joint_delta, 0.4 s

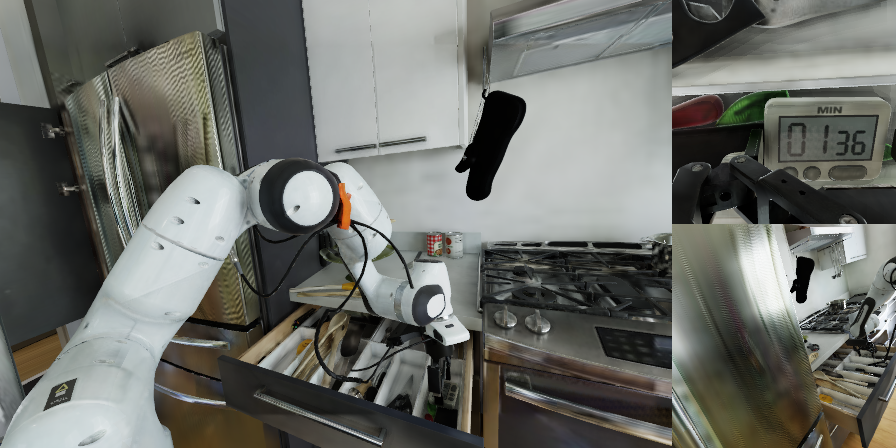R joints -35 37 4 -109 -15 145 74, 522 -338 -138, -7 -7 -99, 99 -9 -6, 87. Camera -130 -414 431, 87 46 -17, 45 -89 -9

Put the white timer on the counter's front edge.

R501511497506498502499497
